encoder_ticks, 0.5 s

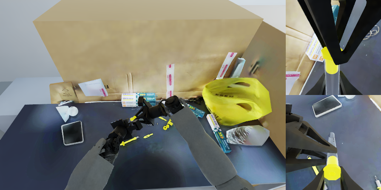R joints -21 -11 28 87 10 -32 69, 572 90 138, 3 83 -55, 99 -11 -11, 21. L joints -5 26 -20 -112 -35 27 21, 567 131 120, 86 -28 -43, -51 -47 -72, 19. Torso joints -310. Base. Camera 159 60 742, 69 0 -72, 0 -100 1
1807,1920,2367,3039,2160,1682,2836,21,1989,2338,1815,775,1653,2353,2289,19,-310,0,0,2048

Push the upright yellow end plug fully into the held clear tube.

1808,1922,2371,3039,2157,1686,2842,46,1990,2339,1812,774,1656,2352,2291,0,-310,0,0,2048
